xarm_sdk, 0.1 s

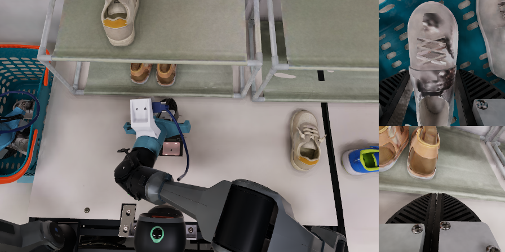R 340 40 197, 85 -18 -49, -4 -96 29, 0. L 257 491 77, 7 15 -99, 90 -44 -1, 47. Camera 88 -18 846, 29 0 -96, 3 -100 0
right.set_servo_cartesian([339.5, 40.2, 197.5, 149.7, -55.1, 23.4])
right.set_gripper_position(0)
left.set_servo_cartesian([256.9, 491.4, 77.0, -179.6, -9.7, 64.0])
left.set_gripper_position(413)

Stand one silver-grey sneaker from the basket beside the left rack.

right.set_servo_cartesian([339.7, 40.3, 197.7, 149.8, -55.0, 23.3])
left.set_servo_cartesian([259.8, 492.7, 80.5, -179.9, -10.1, 63.9])
left.set_gripper_position(29)
